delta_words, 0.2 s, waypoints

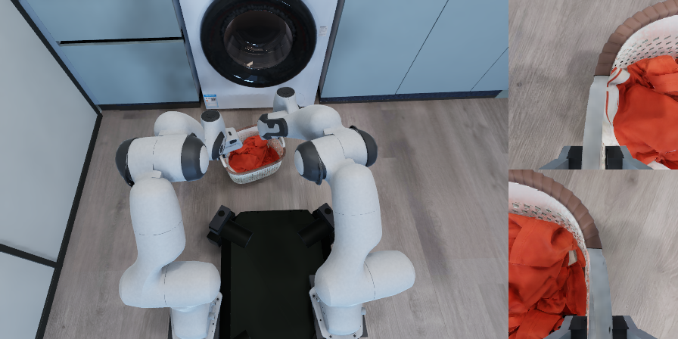R 94 1138 790, -2 100 -2, 92 3 39, 14. L -172 1138 683, 2 100 -2, 93 -1 37, 14. Camera 1321, -2 88 48, 100 2 0

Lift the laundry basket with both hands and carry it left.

R left 1 down 11 away 3 tipaway 1 cw 1 tipright 1 close 6 L left 1 down 14 away 3 tipleft 1 close 6
